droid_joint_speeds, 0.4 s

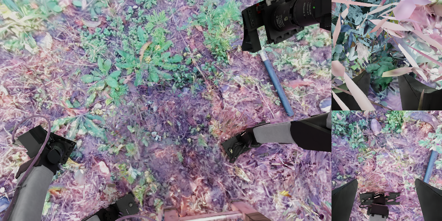R joints -12 89 117 -91 -5 -10, 278 -361 483, 45 0 -89, -2 -100 -1, 87. L joints 4 94 47 -22 -15 -30, 306 361 198, 33 28 -90, 62 -79 -2, 40. Camera 145 -12 940, 16 -7 -99, -46 -89 -1

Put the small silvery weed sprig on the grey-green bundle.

[0.00, 0.00, 0.00, 0.00, 0.00, 0.00, 0.00, 0.00, 0.00, 0.00, 0.00, 0.00, 0.00, 1.00]
